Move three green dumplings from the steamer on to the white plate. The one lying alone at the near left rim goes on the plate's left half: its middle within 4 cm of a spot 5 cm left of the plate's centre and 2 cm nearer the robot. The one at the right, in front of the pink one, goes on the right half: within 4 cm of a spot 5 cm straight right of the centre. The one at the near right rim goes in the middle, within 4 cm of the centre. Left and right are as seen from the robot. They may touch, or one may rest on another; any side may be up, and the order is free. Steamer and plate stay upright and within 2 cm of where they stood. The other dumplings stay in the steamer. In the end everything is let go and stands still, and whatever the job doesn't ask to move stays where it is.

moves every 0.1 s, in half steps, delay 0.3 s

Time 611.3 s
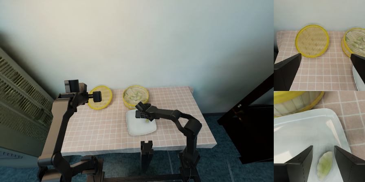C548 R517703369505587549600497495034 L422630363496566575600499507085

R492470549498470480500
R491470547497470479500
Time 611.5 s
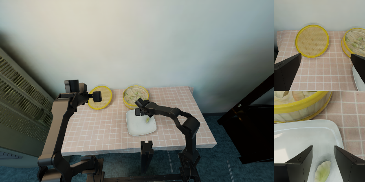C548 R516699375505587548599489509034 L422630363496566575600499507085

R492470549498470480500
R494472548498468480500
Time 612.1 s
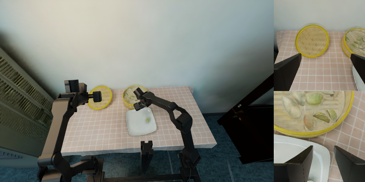C548 R513691390507588548587471541034 L422630363496566575600499507085

R494474545499470482496
R497476541497474483500
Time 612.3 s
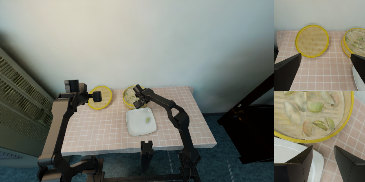C548 R512688395508588547579466550034 L422630363496566575600499507085

R496484528497480488500
R497488518499488491500
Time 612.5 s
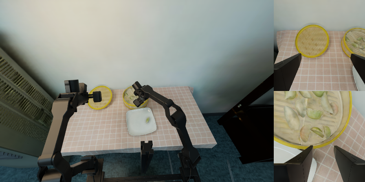C548 R512686399508588547574463557033 L422630363496566575600499507085

R498498508500494496500
hold
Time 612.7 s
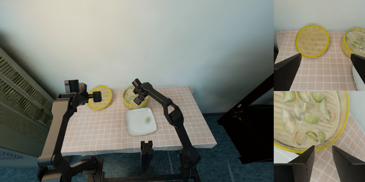C548 R511683403508588547565459565030 L422630363496566575600499507085

hold
hold
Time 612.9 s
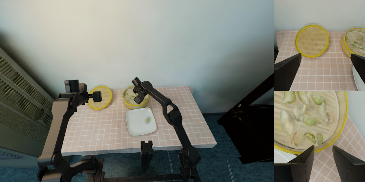C548 R511683404509588547563459566030 L422630363496566575600499507085

R501510506500500500495
R503522512498500501495
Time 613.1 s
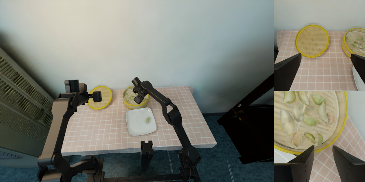C548 R511683404509588547563458566030 L422630363496566575600499507085

R504528511
R505528513
R505526516
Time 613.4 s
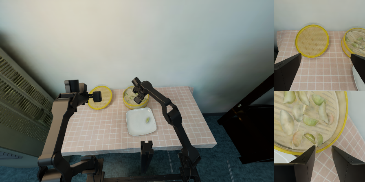C548 R511685405508588547563459566023 L422630363496566575600499507085

R502528515499500498500
R502518508
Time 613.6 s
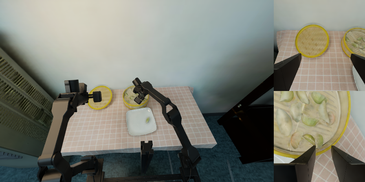C548 R512687406508588546563459566025 L422630363496566575600499507085

R503516510
R504520511497500499500
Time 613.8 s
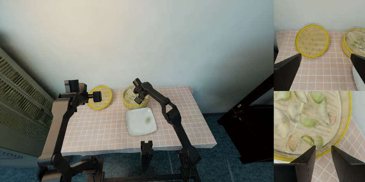C548 R512689408508588546563459566025 L422630363496566575600499507085

R505526516
R504516511
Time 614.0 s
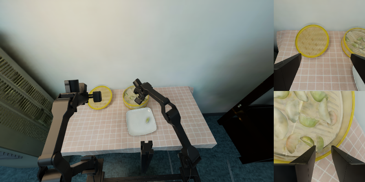C548 R512691408509588546563459566025 L422630363496566575600499507085

R503518510
R503522512
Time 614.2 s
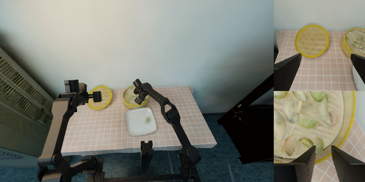C548 R512693410509589545563459567025 L422630363496566575600499507085

R503518510
R504516507
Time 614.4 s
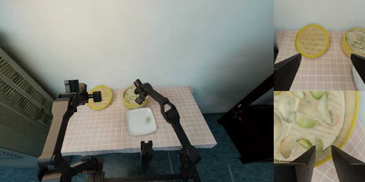C548 R513695411509589545563460567025 L422630363496566575600499507085

R502518508
R502520511
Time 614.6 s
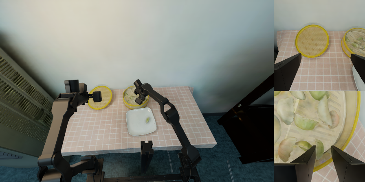C548 R513697412509589545563460567025 L422630363496566575600499507085

R503520510
R503520512
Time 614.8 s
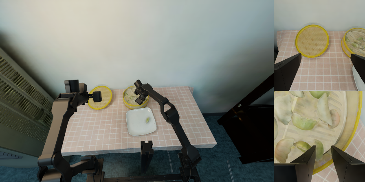C548 R513698412509589545563460567025 L422630363496566575600499507085

R503522512
R503518505
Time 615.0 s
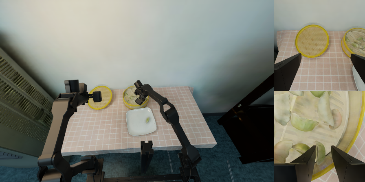C548 R514701413509589545563460567025 L422630363496566575600499507085

R504514502497500499500
R508508493496500498500
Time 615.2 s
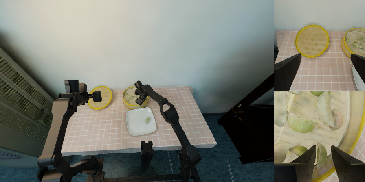C548 R514703414509589545563460567025 L422630363496566575600499507085

R509502488493502497500
R508504486493500497500
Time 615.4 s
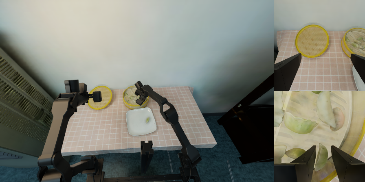C548 R514704415509589545563460567025 L422630363496566575600499507085

R506502490
R503506493499500498495
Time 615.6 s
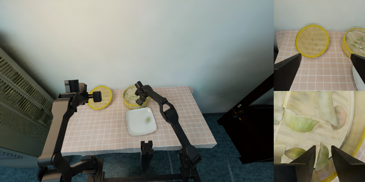C548 R515705414510590543562461568025 L422630363496566575600499507085

R503504498499500498495
R502502499499500498492
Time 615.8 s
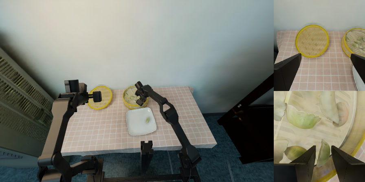C548 R515705413510590542562461568025 L422630363496566575600499507085

R500500500500500500492
R503502501500500500493
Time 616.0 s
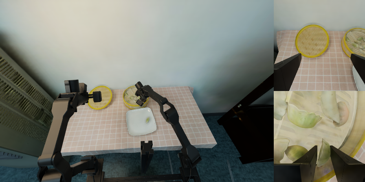C548 R516705412511590542562461568019 L422630363496566575600499507085

R502502499500500500495
R500502500500500500495
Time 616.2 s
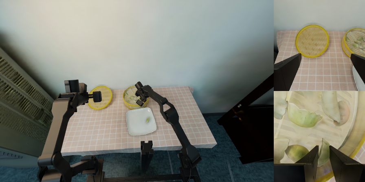C548 R516705412511590542562461568013 L422630363496566575600499507085

R500500500500500500495
R501500502500500500495
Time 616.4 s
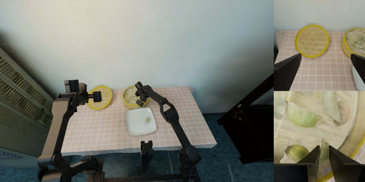C548 R516705412511590542562461568012 L422630363496566575600499507085

R500500500500500500495
R500482500501502502506
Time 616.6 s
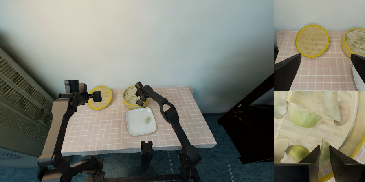C548 R516705412511590542562461568011 L422630363496566575600499507085

R498462501505500504500
R494440501510500506500
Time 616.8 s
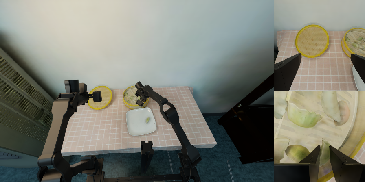C548 R516705412511590542562461568011 L422630363496566575600499507085

R490426499513500506500
R490428476505500504500
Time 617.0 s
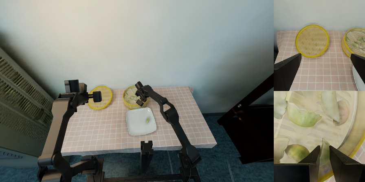C548 R516703412511590542562461568011 L422630363496566575600499507085

R487432454500500500500
R486442441493500497500
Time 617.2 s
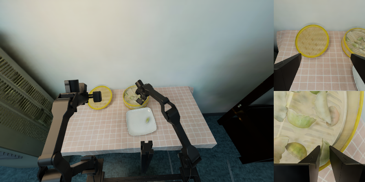C548 R515697413509589545563460567011 L422630363496566575600499507085

R484448438493500497500
R489460451493500497500
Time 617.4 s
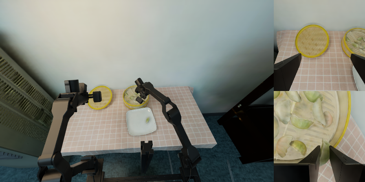C548 R514690410508588546563459566011 L422630363496566575600499507085

R493474465
R497486483
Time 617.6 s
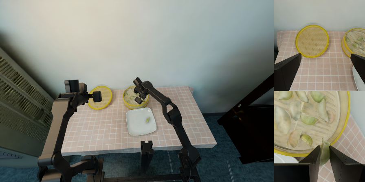C548 R512685404509589545562460567011 L422630363496566575600499507085

R498496492
R497496499
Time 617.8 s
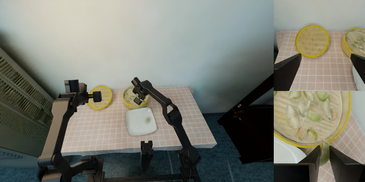C548 R511681399510590543562461568011 L422630363496566575600499507085

hold
R500496500
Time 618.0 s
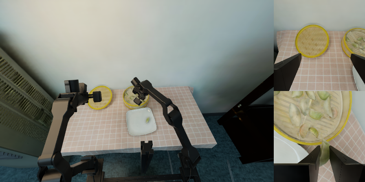C548 R511680398510590542562461568011 L422630363496566575600499507085

hold
hold
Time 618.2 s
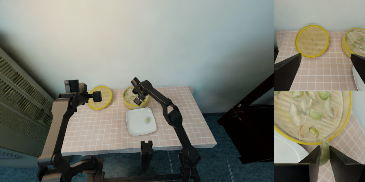C548 R511680398510590543562461568011 L422630363496566575600499507085

hold
hold
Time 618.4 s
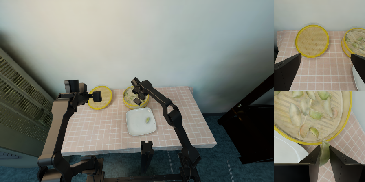C548 R511680398510590542562461568011 L422630363496566575600499507085

hold
R498504497
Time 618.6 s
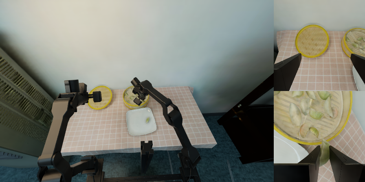C548 R511680398510590542562461568011 L422630363496566575600499507085

R486514485
R477528469497500499500
